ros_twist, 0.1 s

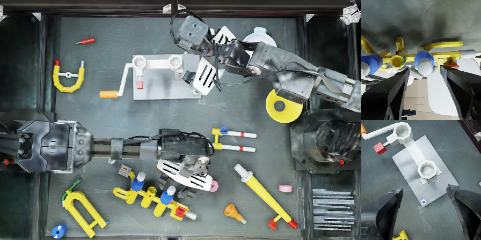R 190 -39 225, 21 54 -81, 88 -48 -9, 62. L -140 7 95, -52 31 -80, -42 -91 -8, 45. Camera 1 -5 857, 8 -2 -100, 0 -100 2

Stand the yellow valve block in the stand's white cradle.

right_twist: {linear: {x: 0.000, y: 0.000, z: 0.000}, angular: {x: 0.00, y: 0.00, z: 0.00}}
right_gripper: {position: 0.062}
left_twist: {linear: {x: -0.014, y: 0.010, z: -0.036}, angular: {x: 0.00, y: 0.00, z: 0.00}}
left_gripper: {position: 0.044}
